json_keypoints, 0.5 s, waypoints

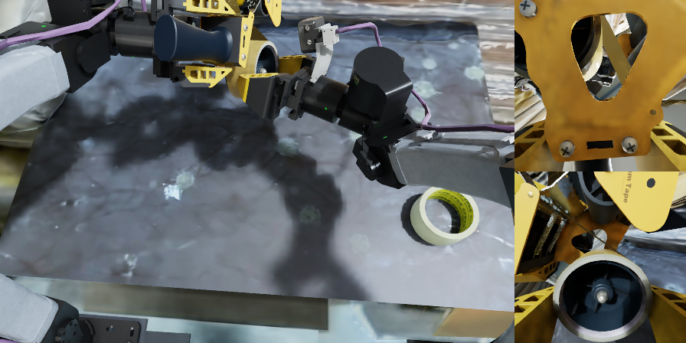R 392 38 193, 43 90 -5, 75 -39 -54, 88. L 374 80 278, 3 -99 -11, 74 -5 67, 62. Camera 27 -7 663, 40 8 -92, 7 -100 -5
{"right": {"points": [339.9, -69.7, 198.9, 351.7, 59.2, 222.1, 432.0, 17.5, 164.0]}, "left": {"points": [371.1, 199.6, 290.7, 404.3, 78.1, 304.9, 344.1, 82.6, 250.1]}}

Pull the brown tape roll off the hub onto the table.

{"right": {"points": [331.3, -84.9, 208.2, 346.3, 43.5, 228.1, 424.3, 0.4, 173.9]}, "left": {"points": [369.7, 198.2, 290.0, 390.0, 78.1, 290.1, 359.2, 80.1, 262.1]}}
